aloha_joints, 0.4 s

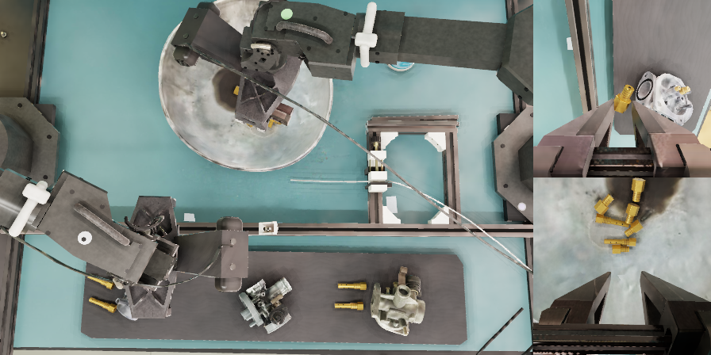R joints -11 28 -16 1 79 12, 89 7 104, -1 -2 -100, 92 -39 0, 28. L joints -26 5 21 -2 67 -26, -158 165 104, 0 7 -100, -100 0 0, 16. Camera -164 11 793, 18 1 -98, 2 -100 0
[-0.462, 0.086, 0.372, -0.041, 1.172, -0.447, 0.23, -0.198, 0.487, -0.277, 0.017, 1.377, 0.209, 0.41]

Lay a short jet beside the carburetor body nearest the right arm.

[-0.507, 0.190, 0.237, -0.041, 1.180, -0.489, 0.00, -0.228, 0.620, -0.452, 0.020, 1.412, 0.231, 0.41]
